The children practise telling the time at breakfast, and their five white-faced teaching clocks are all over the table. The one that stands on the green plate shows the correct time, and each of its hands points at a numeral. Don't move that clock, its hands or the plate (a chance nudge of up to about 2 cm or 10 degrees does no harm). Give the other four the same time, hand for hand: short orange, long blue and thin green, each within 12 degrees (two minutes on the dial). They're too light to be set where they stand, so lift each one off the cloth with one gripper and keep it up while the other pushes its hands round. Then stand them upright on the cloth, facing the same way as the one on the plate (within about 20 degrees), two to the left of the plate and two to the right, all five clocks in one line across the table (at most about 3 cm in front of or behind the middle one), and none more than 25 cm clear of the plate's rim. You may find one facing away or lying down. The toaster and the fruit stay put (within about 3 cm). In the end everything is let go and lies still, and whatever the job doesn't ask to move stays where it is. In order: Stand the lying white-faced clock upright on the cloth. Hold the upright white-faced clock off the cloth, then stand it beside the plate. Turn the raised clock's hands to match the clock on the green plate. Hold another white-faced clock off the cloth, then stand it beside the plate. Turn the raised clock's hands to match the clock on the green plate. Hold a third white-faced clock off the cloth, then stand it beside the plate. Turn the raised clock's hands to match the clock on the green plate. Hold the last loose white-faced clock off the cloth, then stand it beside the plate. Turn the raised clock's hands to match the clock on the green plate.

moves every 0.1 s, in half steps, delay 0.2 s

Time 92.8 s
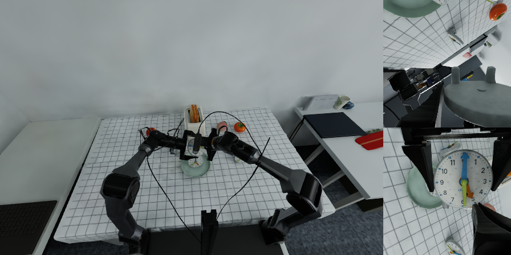C548 R512658363474580554519449584000 L506665364587548513516449585092

R498526496
R497534480
R488534471
R478526465
R477512475
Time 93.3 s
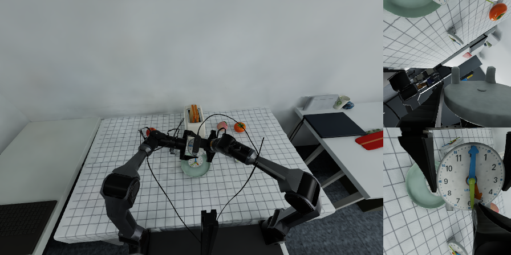C548 R512663362476581554519450584000 L506665364587548513516449585092

R483504481
R490502491
R496502496
R498504498
R500504498
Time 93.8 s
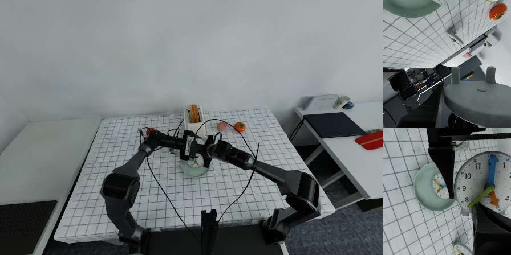C548 R508665358476580554520449584000 L506665364587548513516449585092

hold
hold
R500504500
R502504500
R502504500
